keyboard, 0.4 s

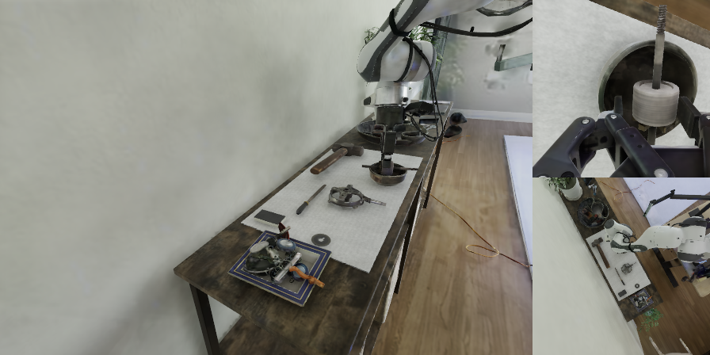R 332 352 743, -8 95 -30, -29 -31 -90, 54. Camera 408, -3 45 89, 100 7 0

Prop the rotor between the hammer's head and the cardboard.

> f2 s1 x1
